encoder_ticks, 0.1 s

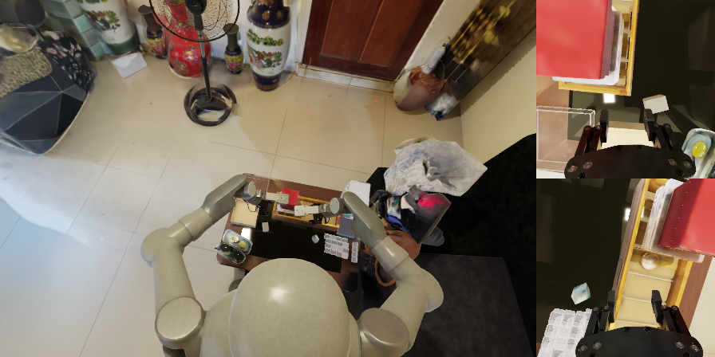R joints 43 40 -61 -86 -11 25 63, 446 -142 172, 13 32 -94, 98 10 18, 42. L joints -58 26 79 -71 -9 29 -56, 472 50 167, 6 -39 -92, -100 5 -9, 40. Camera 69 42 1350, 42 1 -91, 6 -100 1
2542,2506,1351,1065,1925,2335,2767,42,1383,2349,2948,1244,1946,2376,1406,40

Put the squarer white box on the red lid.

2556,2516,1286,1016,1851,2371,2802,51,1393,2340,2977,1204,1968,2481,1421,61
